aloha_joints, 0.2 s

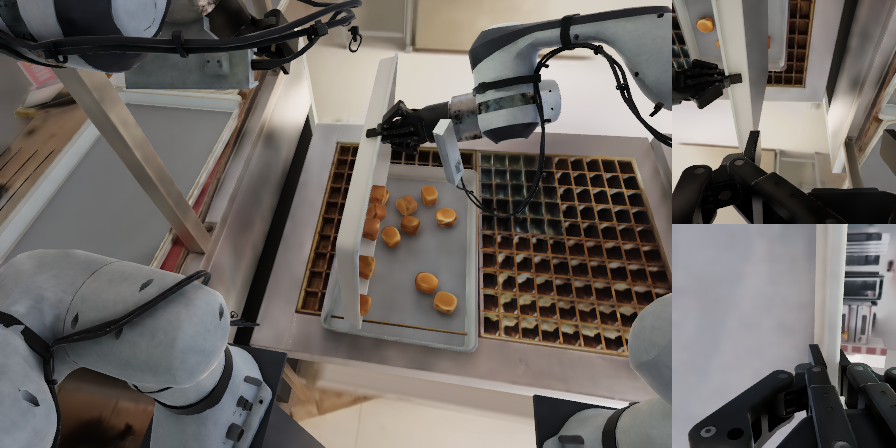R joints -37 67 67 -118 47 161 -44, 526 111 118, 0 95 -31, 0 31 95, 11. L joints -5 -62 -6 -160 -3 126 -13, 349 241 397, 46 -2 -89, -3 100 -4, 88. Camera -106 7 719, 54 19 -82, 19 -98 -10
[-0.091, -1.080, -0.112, -2.800, -0.058, 2.208, -0.225, 1.00, -0.641, 1.175, 1.161, -2.067, 0.814, 2.814, -0.776, 0.13]

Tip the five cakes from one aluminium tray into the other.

[-0.091, -1.080, -0.112, -2.800, -0.058, 2.208, -0.225, 1.00, -0.711, 1.224, 1.173, -2.078, 0.812, 2.752, -0.825, 0.00]
